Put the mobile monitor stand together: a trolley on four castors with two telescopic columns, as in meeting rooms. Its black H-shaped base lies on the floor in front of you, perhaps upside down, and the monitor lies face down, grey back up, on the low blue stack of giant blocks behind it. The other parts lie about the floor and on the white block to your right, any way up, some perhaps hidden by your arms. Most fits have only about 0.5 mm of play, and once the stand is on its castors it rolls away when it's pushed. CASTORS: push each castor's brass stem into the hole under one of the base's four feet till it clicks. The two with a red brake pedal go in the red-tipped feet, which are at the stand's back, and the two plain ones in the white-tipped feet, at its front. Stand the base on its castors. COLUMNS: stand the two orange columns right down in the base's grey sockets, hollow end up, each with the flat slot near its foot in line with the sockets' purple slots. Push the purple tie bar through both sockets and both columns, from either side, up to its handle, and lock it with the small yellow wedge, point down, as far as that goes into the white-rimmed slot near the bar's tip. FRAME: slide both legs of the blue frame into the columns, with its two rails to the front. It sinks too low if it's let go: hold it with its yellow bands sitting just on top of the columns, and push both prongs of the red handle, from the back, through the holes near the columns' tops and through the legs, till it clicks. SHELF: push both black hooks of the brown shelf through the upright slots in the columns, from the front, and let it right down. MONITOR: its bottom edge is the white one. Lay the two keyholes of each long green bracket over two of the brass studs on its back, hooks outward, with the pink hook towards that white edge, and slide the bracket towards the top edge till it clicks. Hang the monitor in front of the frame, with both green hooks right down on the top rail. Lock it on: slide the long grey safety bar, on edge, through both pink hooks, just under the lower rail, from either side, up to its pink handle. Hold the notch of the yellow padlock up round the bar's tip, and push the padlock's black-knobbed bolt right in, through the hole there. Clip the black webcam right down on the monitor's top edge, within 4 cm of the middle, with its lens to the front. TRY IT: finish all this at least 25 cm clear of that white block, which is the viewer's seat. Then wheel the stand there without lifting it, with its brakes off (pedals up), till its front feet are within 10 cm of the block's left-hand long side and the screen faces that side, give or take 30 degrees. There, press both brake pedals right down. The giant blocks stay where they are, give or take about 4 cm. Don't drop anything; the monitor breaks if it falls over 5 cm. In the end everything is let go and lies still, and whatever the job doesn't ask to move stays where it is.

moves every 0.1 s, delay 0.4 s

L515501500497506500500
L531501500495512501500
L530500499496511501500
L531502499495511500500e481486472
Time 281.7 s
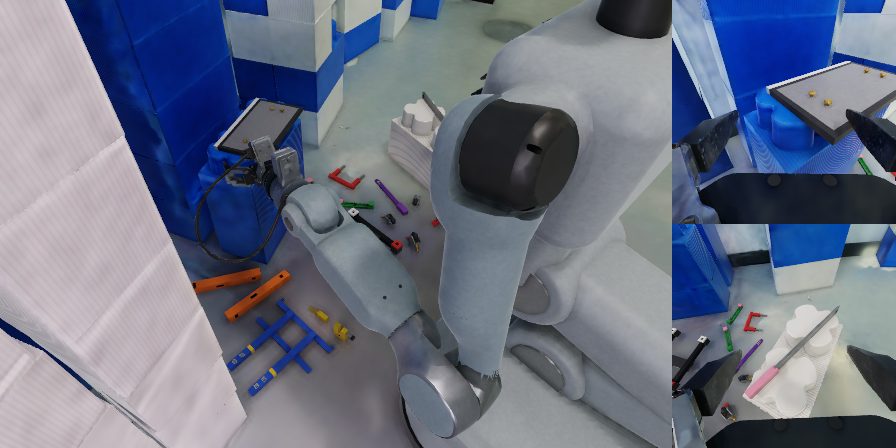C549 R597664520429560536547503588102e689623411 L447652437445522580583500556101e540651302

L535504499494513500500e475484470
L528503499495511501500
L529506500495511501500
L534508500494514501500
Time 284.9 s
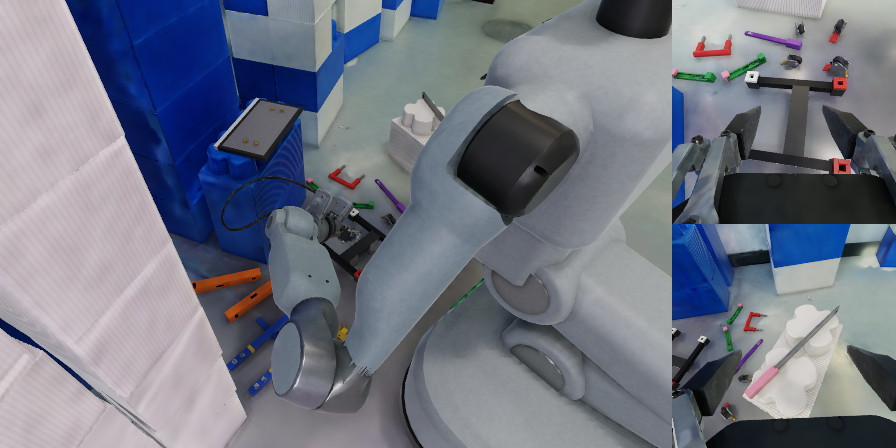C549 R597664520429560536547503588102e689623411 L511717434545567559577504436062e494639305

L502518499498503500500
L501515499498503500500
L501511501
L501509501499502500500
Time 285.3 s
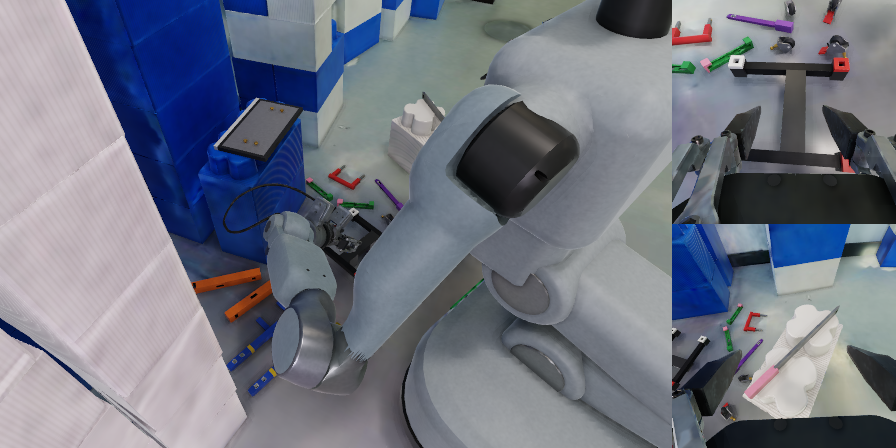C549 R597664520429560536547503588102e689623411 L511726434548569554573502432062e494641312

L501508500
L501507501500502500500
L502508500499502500500
L502508501
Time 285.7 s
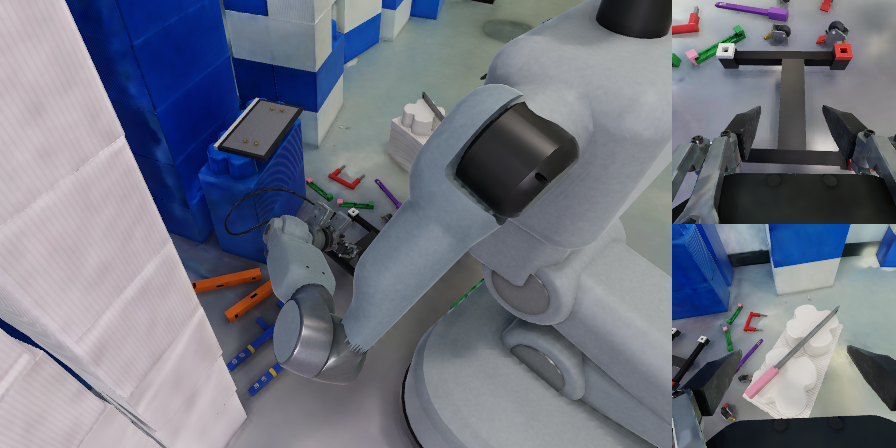C549 R597664520429560536547503588102e689623411 L512731433550570551571501429062e494642316

L501504501
hold
hold
hold
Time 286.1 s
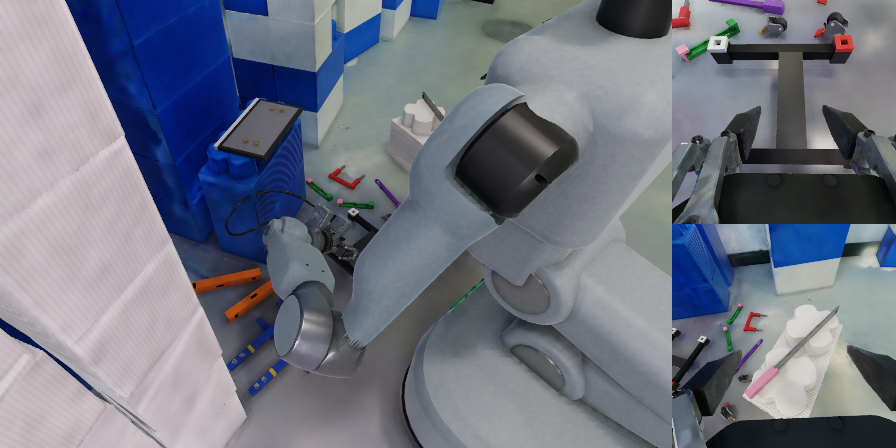C549 R597664520429560536547503588102e689623411 L512734433551571549569500428062e494642318

L506506505500501500500
L510511509
L510509508
L506508506
L505508506
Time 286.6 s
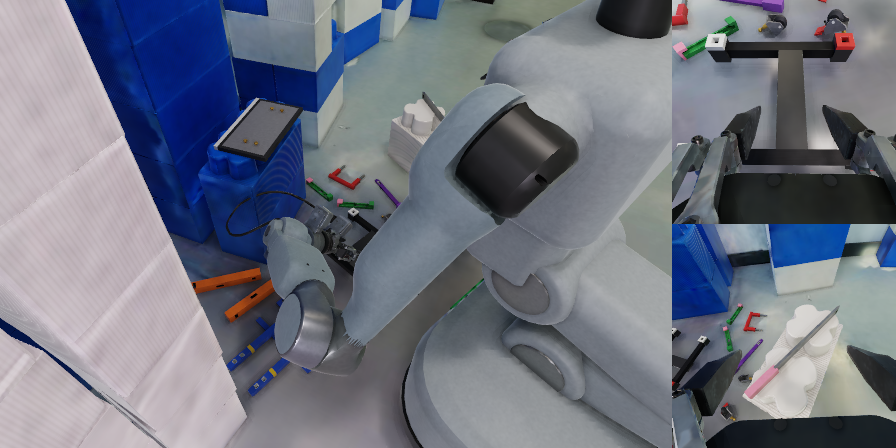C549 R597664520429560536547503588102e689623411 L512735434551571549569500428062e495643319

L506507505
L504505503
L503504503
L504504504
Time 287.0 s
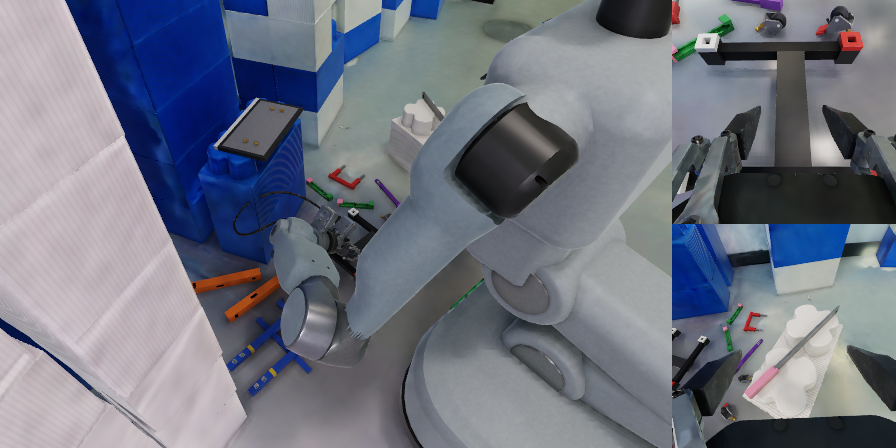C549 R597664520429560536547503588102e689623411 L516738437551571549569500427062e496644323

L504505504
L504506504
L503504503
L502502501500501500460
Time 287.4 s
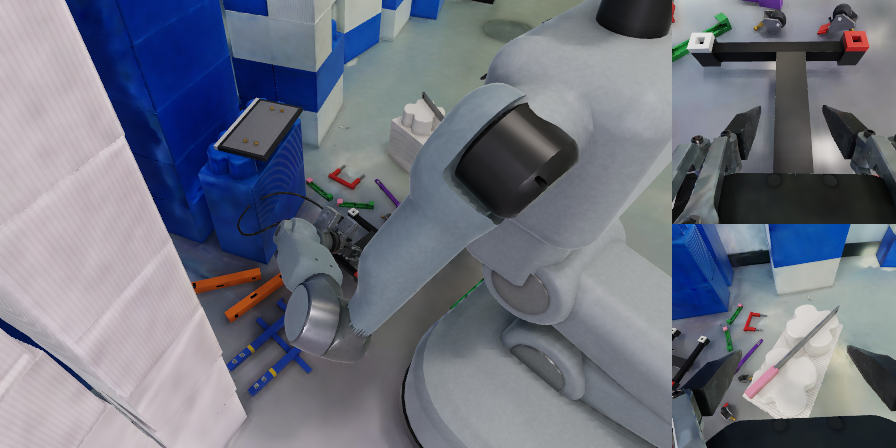C549 R597664520429560536547503588102e689623411 L517740438551571549569500427062e497645325

L500500501500501501460
L500500500500500500460
L501500500500500500466
L501500500500500500466
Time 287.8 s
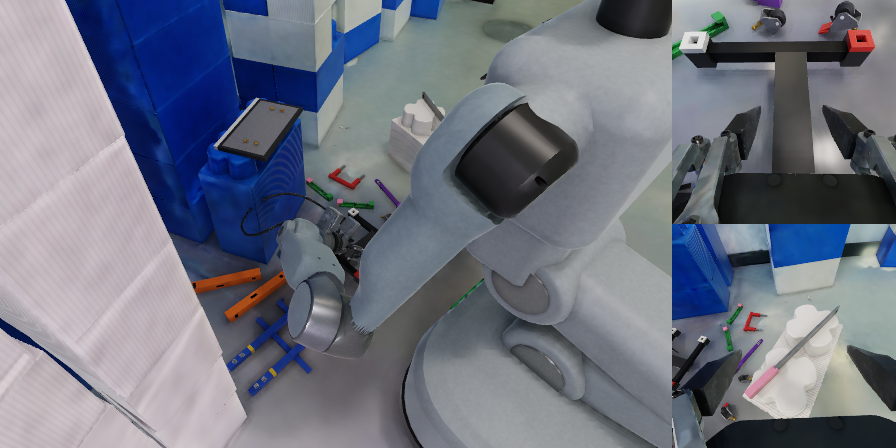C549 R597664520429560536547503588102e689623411 L518742439551571549569500427052e498646326

L501499500500500500466
L501499500
hold
hold
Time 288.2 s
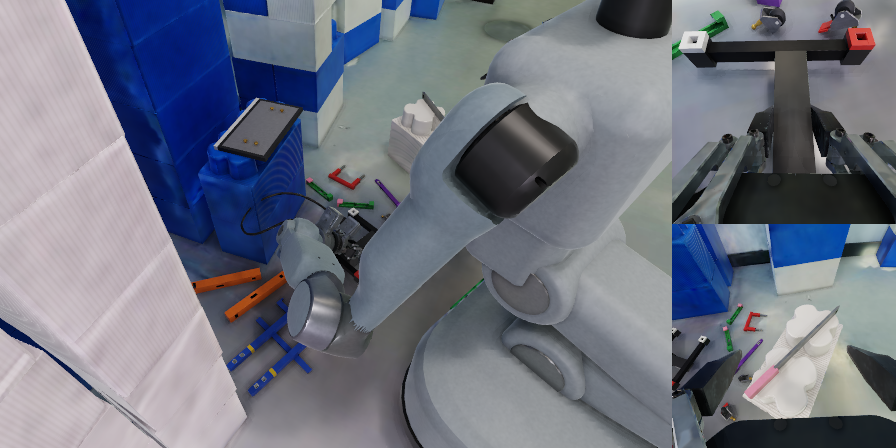C549 R597664520429560536547503588102e689623411 L518742439551571548568500427034e498646326

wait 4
R506507488500496499500 L499491500
R513514476500491498500 L499483500
R519520471499490497500 L499477501
R513513484499495498500 L499484502
R508516485500496498500 L495487496
R506522479501493498500e508489495 L492486489501501500490
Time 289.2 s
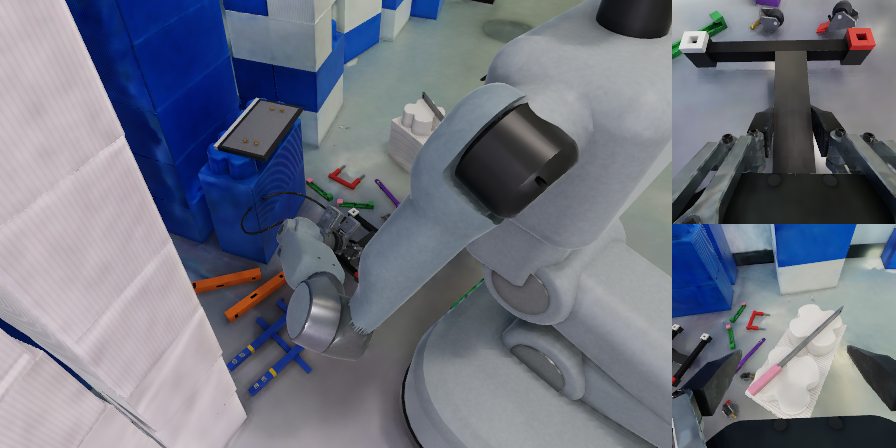C549 R598666515427561532541502591102e690621410 L518740438551572548568500427034e497645325

R509530473499492498500e508488494 L488483486
R507520483498495499500 L493487493
R504521485499495499500 L491489490501501499490
R502526482500493498500 L487488482500502499490
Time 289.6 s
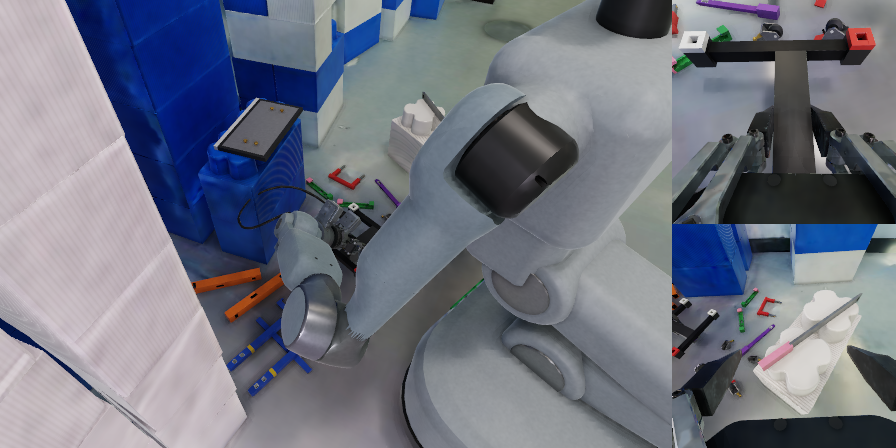C549 R602673507426562525532500595102e693618406 L517734436551571548568500426034e495643321

R503532477499493498500 L480488477
R502521485499496499500 L488490487
R500522486499496499460 L497495497
R498528483500494498460 L501497502
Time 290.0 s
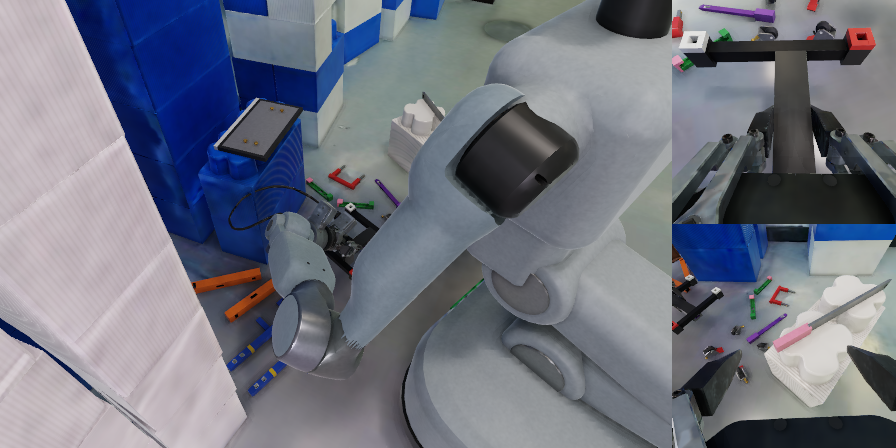C549 R604682500425564518523500597102e694615405 L513729430553571547566500425034e493641315

R498533480499493498460 L500498502
R498520488499496499477 L500498502
R498521489499496499489 L500498502
R495527486500494499500 L500498502
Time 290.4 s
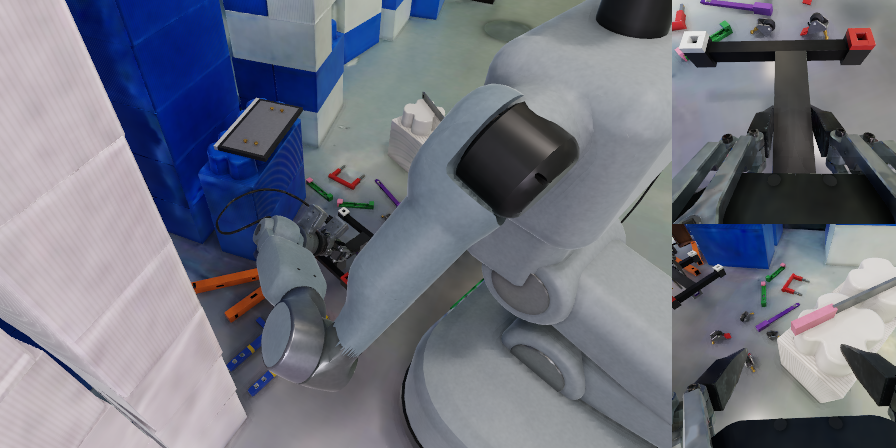C549 R604692493425565512516500599073e694616405 L509727426553571546566500425034e491638312

R495534483500494499500 L500499502
R496521490500497499500
R495521489499497499500
R493527487500494499500
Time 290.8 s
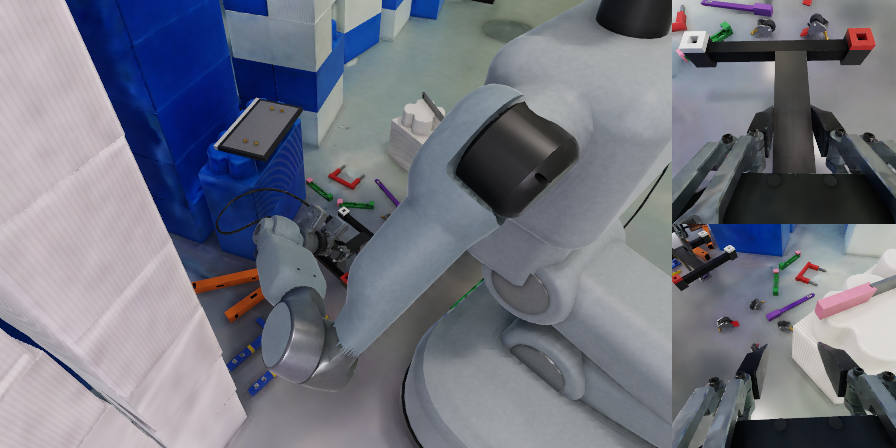C549 R602702487425566506508500600051e693617407 L509727426553571547566500425034e491638312

R492534484500493499500
R494522490500496499500
R492521491499497499500
R489526489500495499500
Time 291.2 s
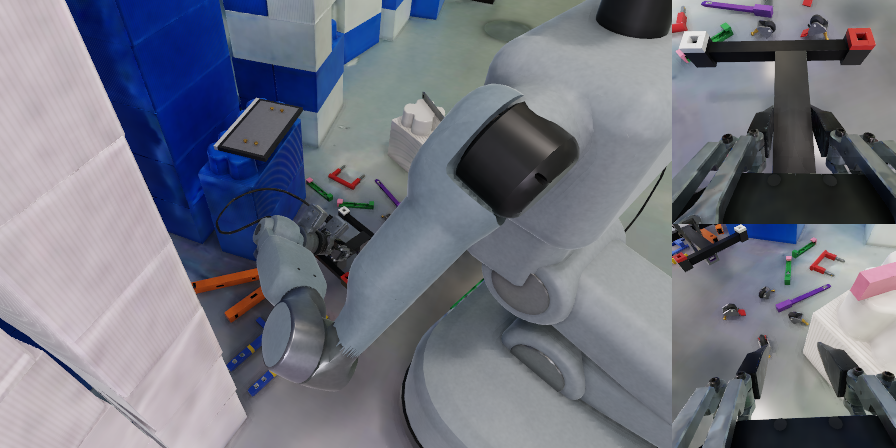C549 R600712482426567501501500600051e691620409 L510727426553571547566500425034e491638312

R488530486500494499500
R492521491499496499500
R492517494499497499500
R492516494500496500500
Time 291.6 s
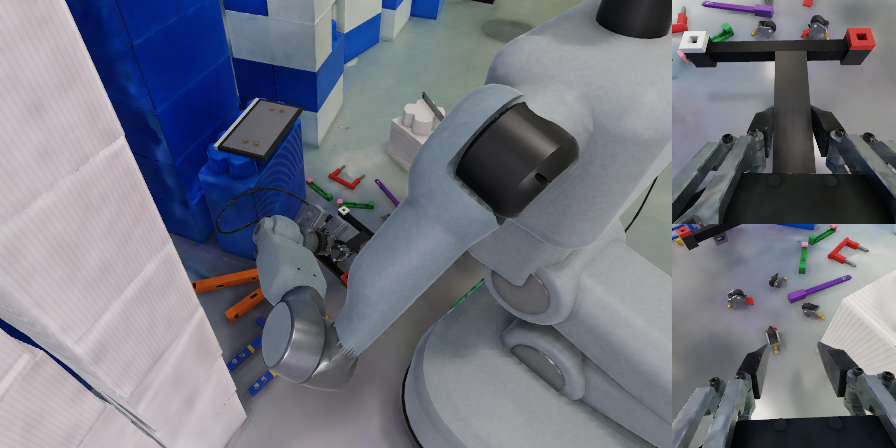C549 R597722478427569496494500600051e687624412 L509727426553571547566500425034e491638312

R492515493500496500500
R494513495
R494510496500498500500
R495508496
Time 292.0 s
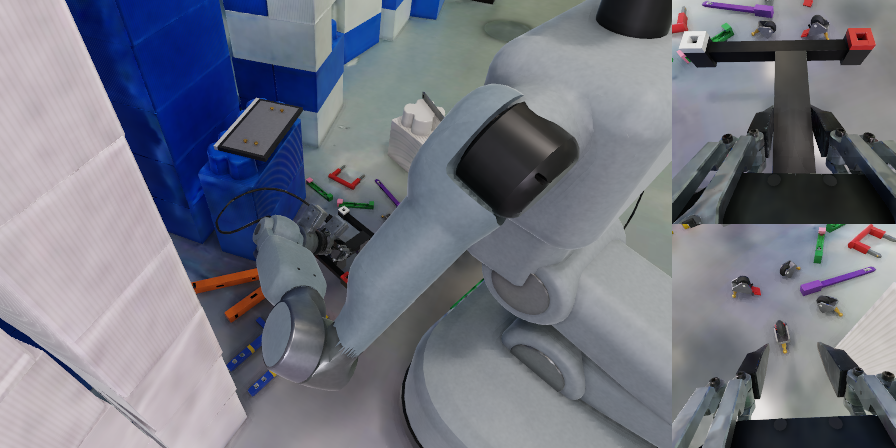C549 R594730474428569491487500599051e684628414 L509727426553571547566500425034e491638312

R496507498500498499500
R496507497
R496506498500498500500
R497507497
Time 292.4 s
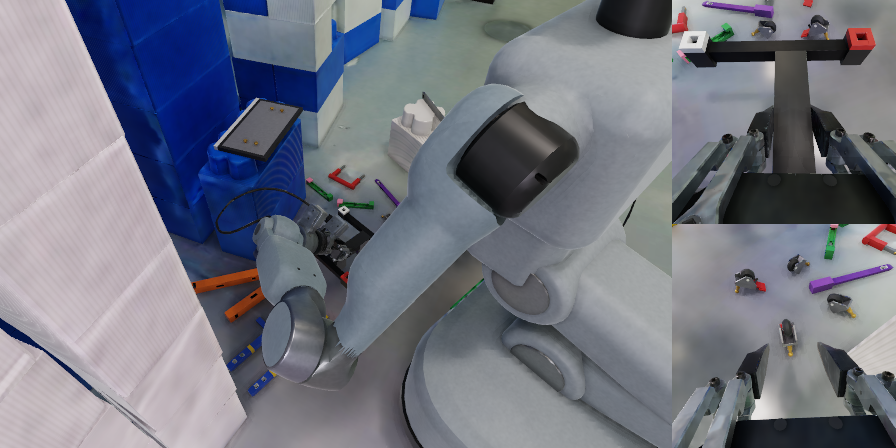C549 R592734472429570489485500599051e681631416 L509727426553571547566500425034e491638312

R498505499
R499502499
hold
hold
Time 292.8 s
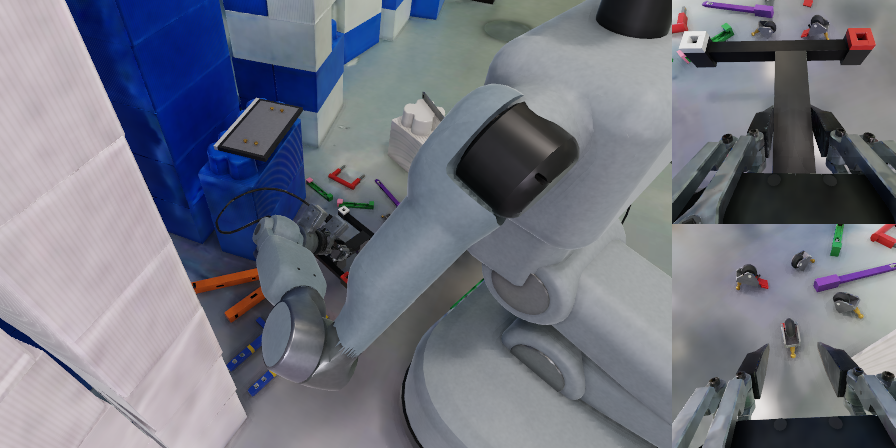C549 R590737472430570487482500598051e679632417 L509727426553571547566500425034e491638312

hold
R493506499500495500500
R488512499500491500500
R489509501500493500500
R492508500500497500500
R493508498
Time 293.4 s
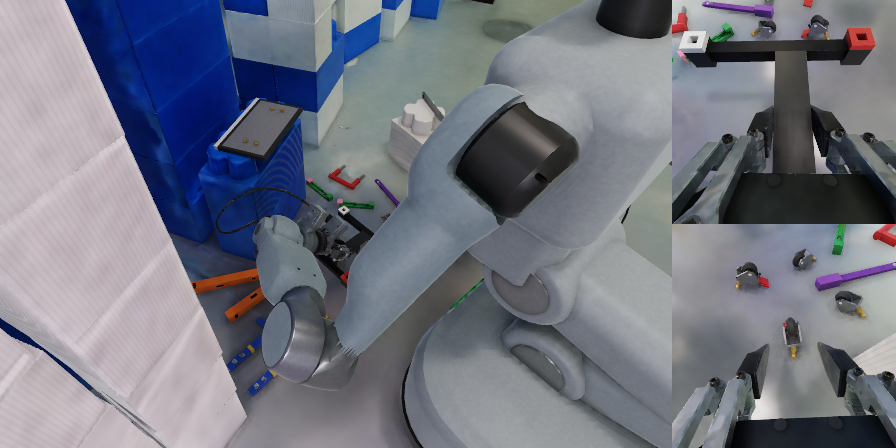C549 R590738471430570485479501598051e678633418 L509727426553571547566500425034e491638312

R492508497500498500500
R495505499
R496504499
R496505498
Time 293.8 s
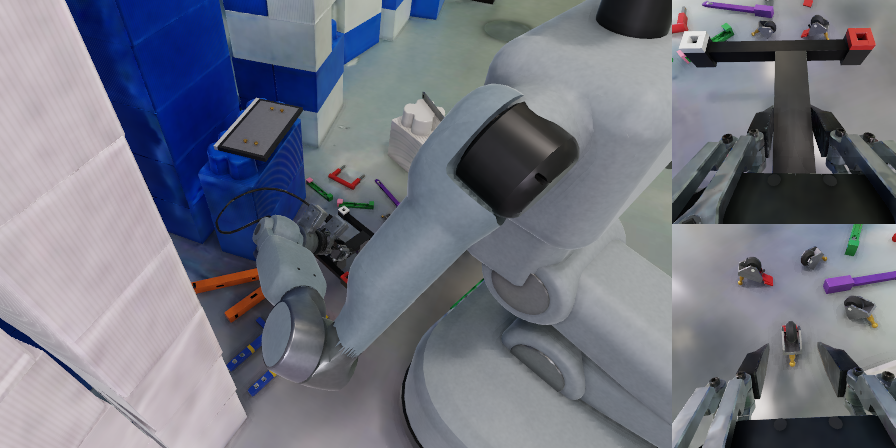C549 R586742471431570480473500596051e673636422 L509727426553571547566500425034e491638312

R494506498
R494505498
R496504499
R498502499500500500460
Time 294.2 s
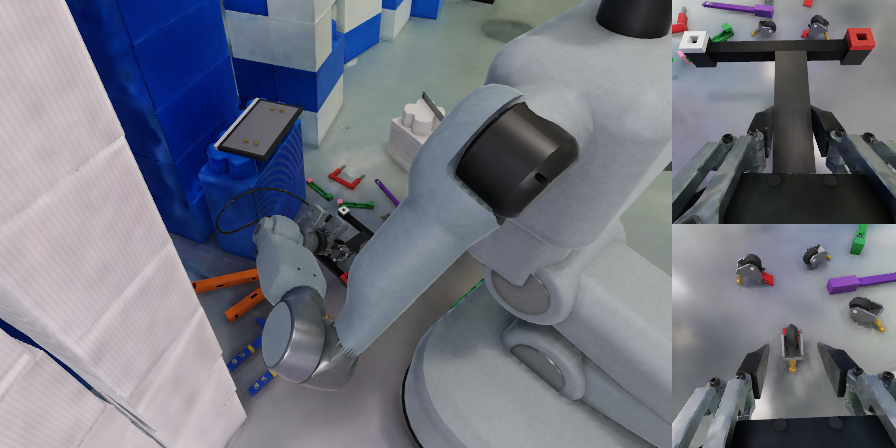C549 R584744470432570479471500596051e671637423 L509727426553571547566500425034e491638312

R499501500500500500460
R500500500500500500461
R500500499500500500479
R500501499500500500479
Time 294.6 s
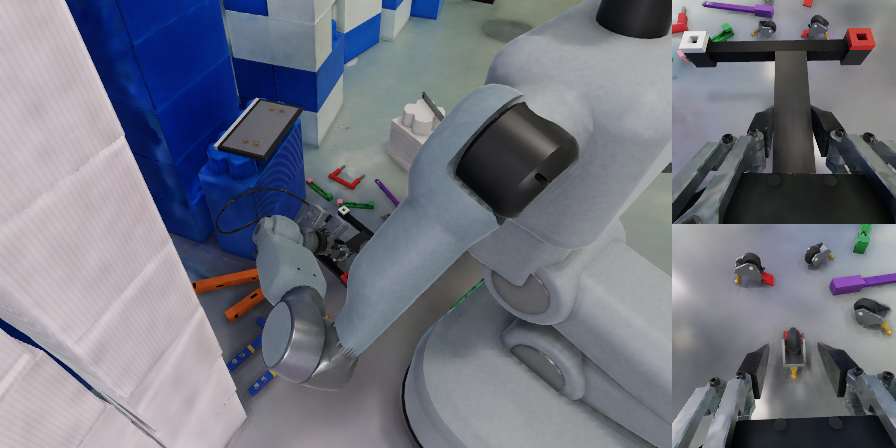C549 R582745470432570480471500596040e670638423 L509727426553571547566500425034e491638312

R500501499500500500479
hold
hold
hold
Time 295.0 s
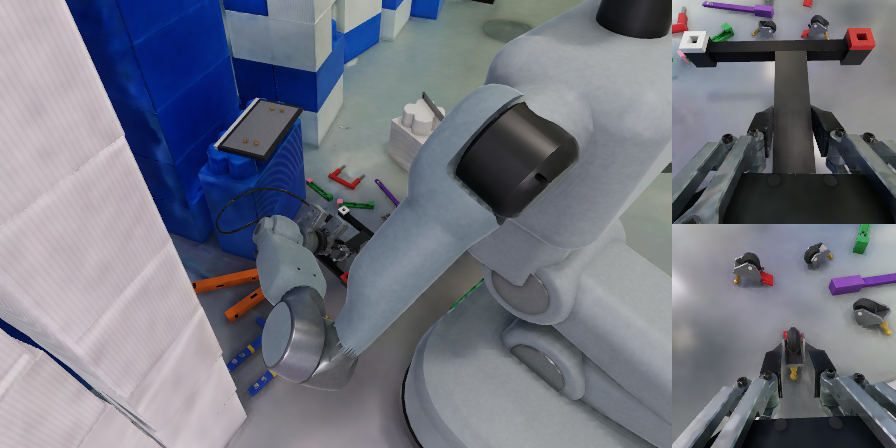C549 R582745470432570480471500596022e671638422 L509727427553571547566500425034e491638312

hold
R499486498
R497472496499500501490
R486465489499500505490
R477469481499501507490
R473476475498501507490
R473481476498501507490
R474482478498501507490
R475483477498501507490
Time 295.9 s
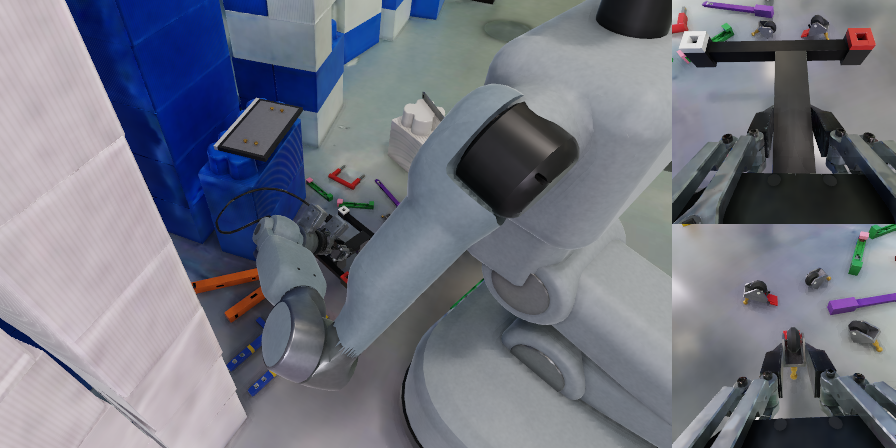C549 R578734465428566479472500596022e674636419 L509727427553571547566500425034e491638312

R474482477499502507490
R474482477498502507490
R475482476498501507490
R474483477498501507490
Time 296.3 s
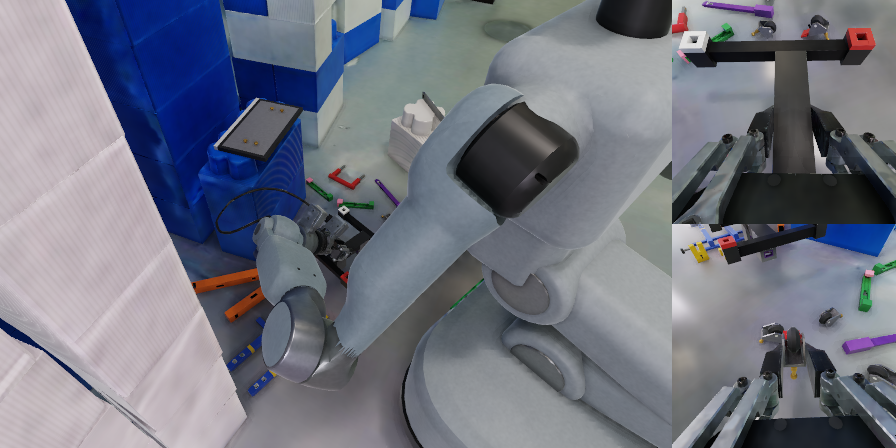C549 R567728456422559479474500597022e675637412 L509727427553571547566500425034e491638312

R474483476498501507490
R474483476498501507490
R475482476498501507490
R475482476498501507490
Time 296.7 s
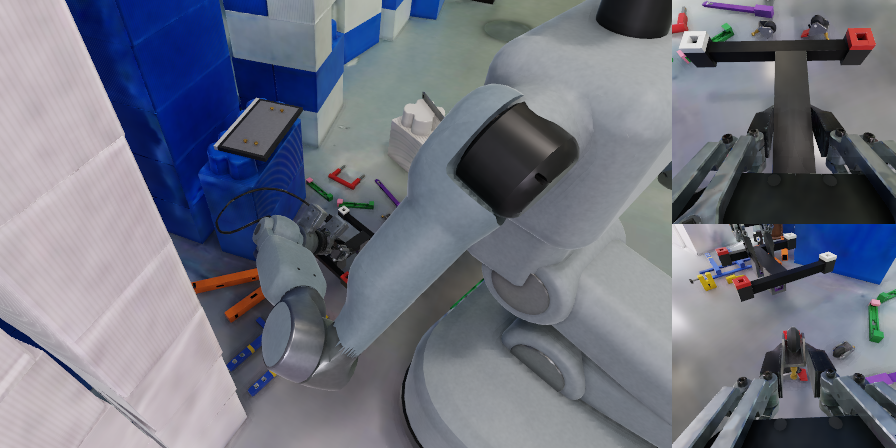C549 R557721447416551479476500597022e674638405 L509727427553571547566500425034e491638312

R475483477498501507490
R474483476499501507490
R476484478499501507490
R485489485499500505490
